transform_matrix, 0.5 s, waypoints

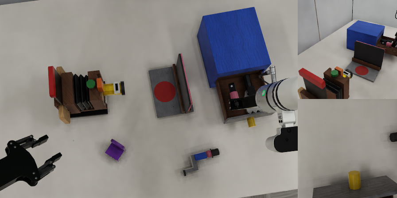R 345 -214 82, 18 17 -97, 0 98 17, 17. L 283 205 210, 42 -70 -58, -86 -51 0, 38. Camera 168 24 921, 26 -4 -97, -14 -99 0
right matrix: -0.984 0.000 0.178 0.345 0.031 0.985 0.171 -0.214 -0.176 0.174 -0.969 0.082; gripper: 0.017
left matrix: 0.296 -0.860 0.416 0.283 -0.499 -0.510 -0.701 0.205 0.815 0.000 -0.580 0.210; gripper: 0.038

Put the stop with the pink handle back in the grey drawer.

right matrix: -0.985 0.002 0.172 0.343 0.032 0.984 0.173 -0.213 -0.169 0.176 -0.970 0.065; gripper: 0.032
left matrix: 0.295 -0.860 0.416 0.283 -0.499 -0.510 -0.701 0.205 0.815 -0.001 -0.580 0.210
